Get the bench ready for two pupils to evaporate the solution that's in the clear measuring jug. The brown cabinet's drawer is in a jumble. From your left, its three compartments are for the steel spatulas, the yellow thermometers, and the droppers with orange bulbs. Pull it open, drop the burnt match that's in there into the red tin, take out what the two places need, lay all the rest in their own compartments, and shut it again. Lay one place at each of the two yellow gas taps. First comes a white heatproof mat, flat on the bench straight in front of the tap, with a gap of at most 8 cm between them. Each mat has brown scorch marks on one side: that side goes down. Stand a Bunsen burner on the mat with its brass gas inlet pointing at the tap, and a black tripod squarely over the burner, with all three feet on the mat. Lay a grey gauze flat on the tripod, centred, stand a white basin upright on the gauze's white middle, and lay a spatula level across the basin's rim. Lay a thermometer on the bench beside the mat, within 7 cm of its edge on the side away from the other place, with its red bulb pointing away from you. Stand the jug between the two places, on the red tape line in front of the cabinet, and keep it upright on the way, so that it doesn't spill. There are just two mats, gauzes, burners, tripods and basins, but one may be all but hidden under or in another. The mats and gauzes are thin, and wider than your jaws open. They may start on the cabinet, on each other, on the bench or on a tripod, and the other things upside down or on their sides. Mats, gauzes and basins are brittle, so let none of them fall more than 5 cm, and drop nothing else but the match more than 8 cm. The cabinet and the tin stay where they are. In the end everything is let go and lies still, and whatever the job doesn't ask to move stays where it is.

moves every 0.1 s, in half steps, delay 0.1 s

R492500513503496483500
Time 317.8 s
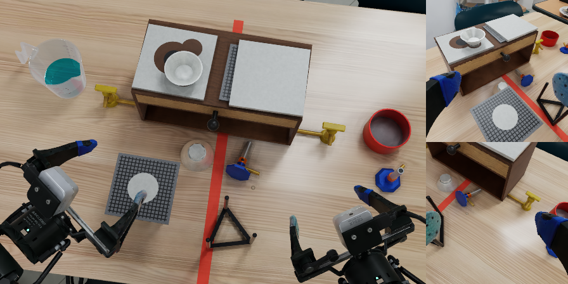C571 R541680287469544584591489540094e553641192 L472667296568523569571500430094e419639211

R480498527509492466500
R468494541516490457500
R463494548517488451500
R461492551516486447500
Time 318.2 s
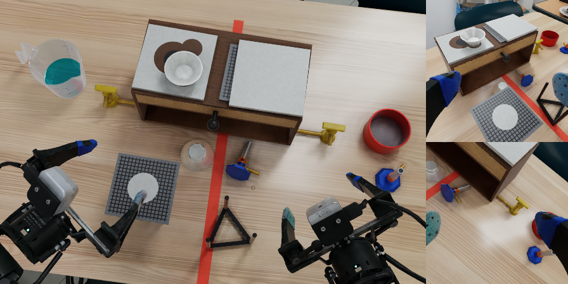C571 R538681293478548585580459543094e552644196 L472667296568523569571500430094e419639211

R461490551516486447500
R461492549516486449500
R461494549516488449500
R461508549514488447495
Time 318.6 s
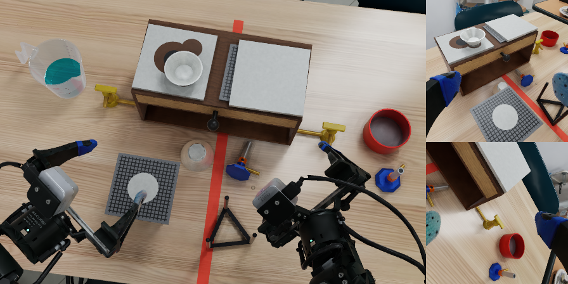C571 R532680303490545589552426543094e551651205 L472667296568523569571500430094e419639211

R459516549514486447495
R463548548514486447500
R463576546514486447500
R469582535509488456500
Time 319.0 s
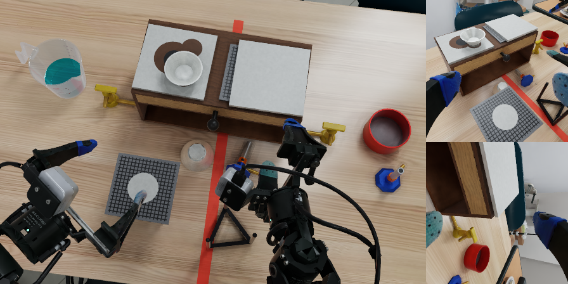C571 R525689313498537593515408537090e548657216 L472667296568523569571500430094e419639211

R474570526507492467500
R488538514503496483500
R492512503
R498496502
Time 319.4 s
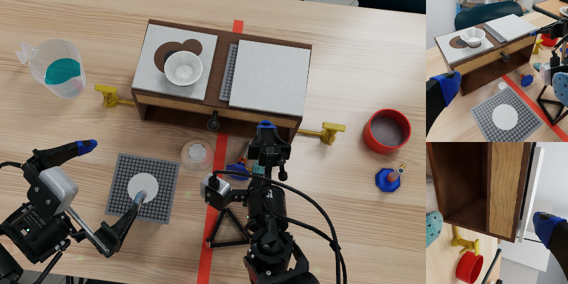C571 R522699316501536593501407536090e544659222 L472667296568523569571500430094e419639211

R499494504
R499494504
R498494502
hold
hold
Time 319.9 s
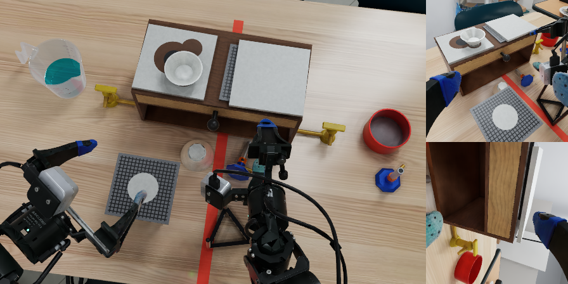C571 R522698316501535594501406535090e544659224 L472667296568523569571500430094e419639211

hold
R505500534
R510500567
R513498585
R515504585
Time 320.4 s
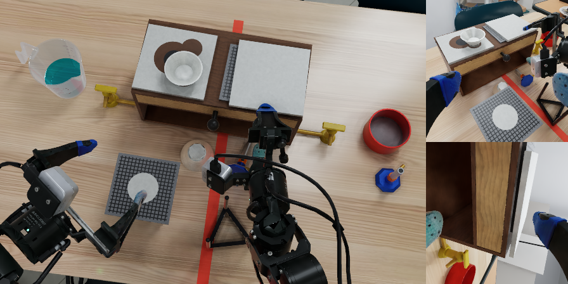C571 R523697327499534594500406534090e543659230 L472667296568523569571500430094e419639211

R512516549
R509526517
R502534498
R500528498
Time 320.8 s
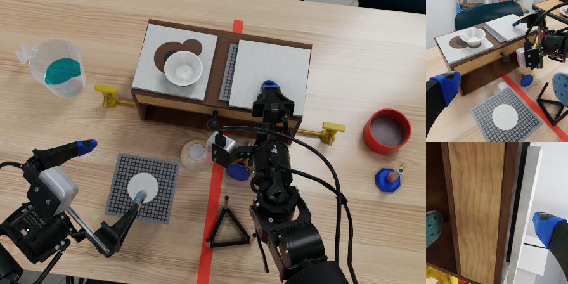C571 R524700334500532595500405532090e540659238 L472667296568523569571500430094e419639211

R499522496
R501518494494500499500
R503518493493500497500
R503518493494500499500
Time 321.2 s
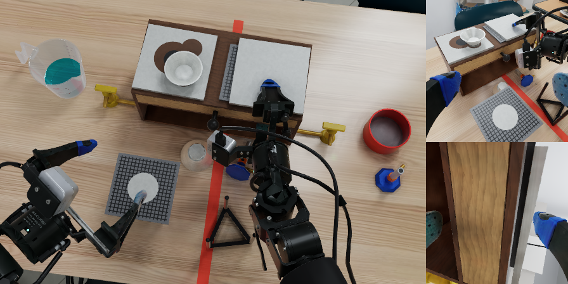C571 R525700335500531595500405531090e539659239 L472667296568523569571500430094e419639211

R501518492494502499500
R501518492492502499500
R497516478492500499500
R496516464494500499500
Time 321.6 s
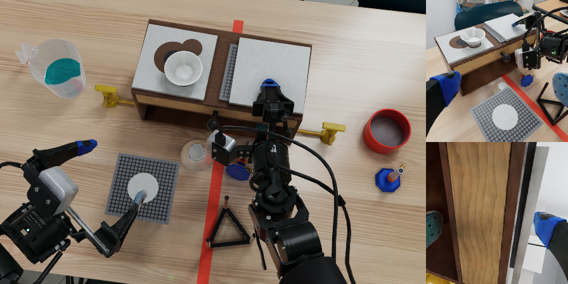C571 R524700335501532595500405532090e540659238 L472667296568523569571500430094e419639211

R493516457
R495514456
R496514460e516500475
R494514462e515498479
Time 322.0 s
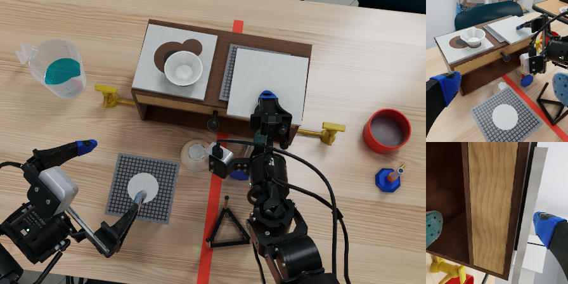C571 R523700328500531595500405531091e541660234 L472667296568523569571500430094e419639211

R496514474
R498514484
R498502488
R498488488
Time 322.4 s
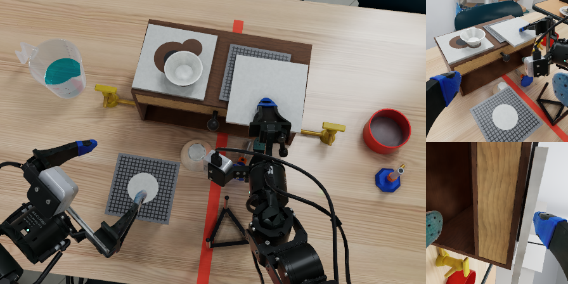C571 R523700326500532595500405532091e543660232 L472667296568523569571500430094e419639211

R499480492
R500472498
R501476504
R501480506506502501500
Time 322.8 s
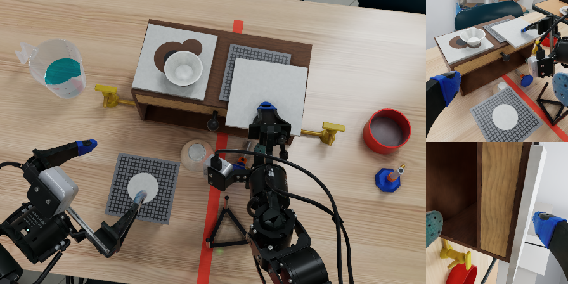C571 R523699324500537593499407537090e544659230 L472667296568523569571500430094e419639211

R501484506506502501500
R501484506506500501500
R499484506506500501500
R501484508506502501500
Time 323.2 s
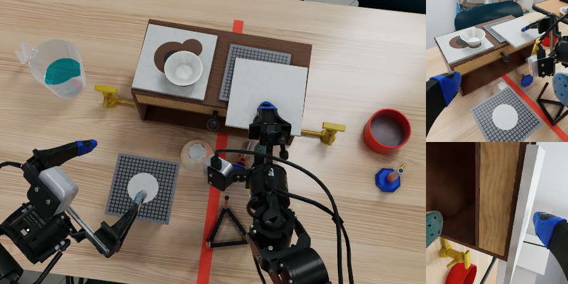C571 R523699324500537593499407537090e544659230 L472667296568523569571500430094e419639211

R501488506
R501492504
R498494502
R498496502
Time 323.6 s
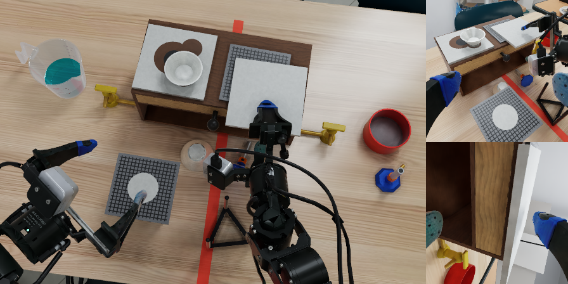C571 R523698324501536593499407536090e544659229 L472667296568523569571500430094e419639211

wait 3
R496496472
R491490443
R494490434509492503484
R494486446517488503484
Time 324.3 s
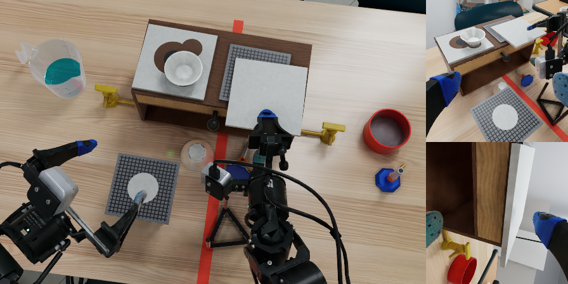C571 R522695317500532595501405532083e546659224 L472667296568523569571500430094e419639211

R501488467522486501474
R501490480524484500481
R508496485524484500473
R508496487524484500481
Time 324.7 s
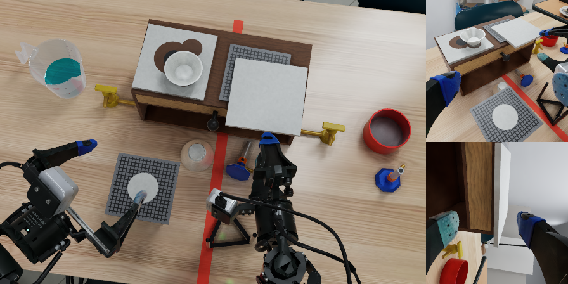C571 R523691312490512599501401512049e549657220 L472667296568523569571500430094e419639211

R506500487520486499478
R504500489518488499486
R503500495510492498493
R500504498
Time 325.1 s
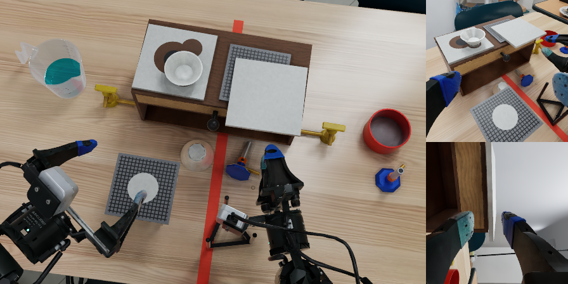C571 R524690310483500599501400500027e550657220 L472667296568523569571500430094e419639211

hold
hold
R494504525
R488504552
R485500559500498498500
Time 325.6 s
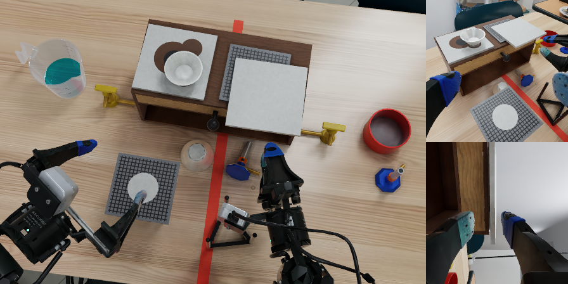C571 R523690315482499598500400499027e549657224 L472667296568523569571500430094e419639211

R487502549
R493506523498500498473
R497504507498500500473
R498504500498500500488
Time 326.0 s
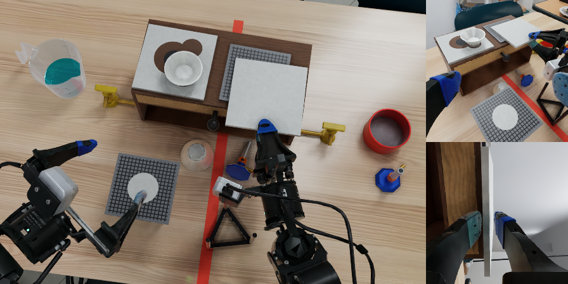C571 R521690321481500598500400499006e547658229 L472667296568523569571500430094e419639211

R498504500498500500495
R498504498498500500495
R498504498498500500495
R498486498
R498470498
R500462500
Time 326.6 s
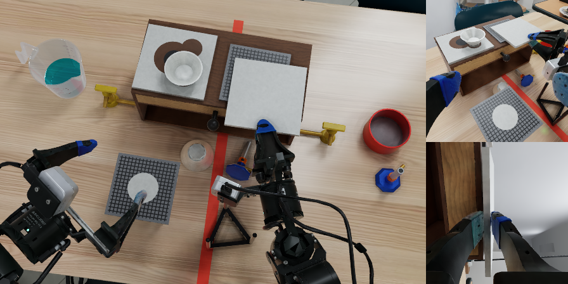C571 R520689321481503598499400503006e548658228 L472667296568523569571500430094e419639211

R502458502
R502472502
R507484503
R509494503
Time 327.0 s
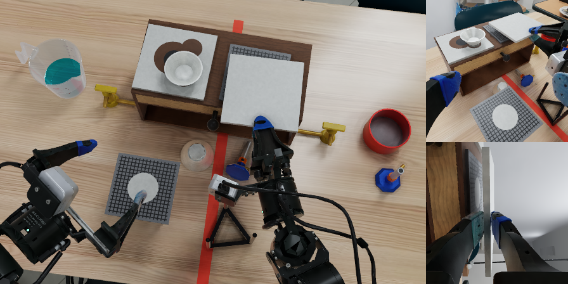C571 R520685321480502598499400502006e550657227 L472667296568523569571500430094e419639211

R509494503
R508494501
R508494501
R504494501
R502494502
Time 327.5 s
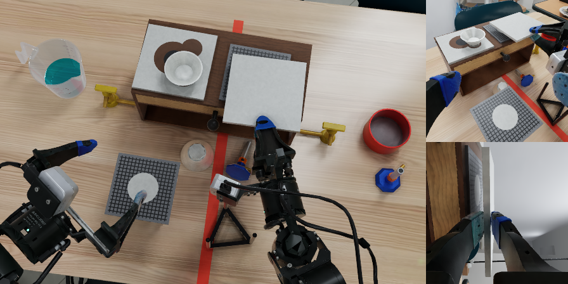C571 R520684321480502598499400502006e550657227 L472667296568523569571500430094e419639211

hold
hold
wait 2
R509488466494500501495
R518476434488500502495
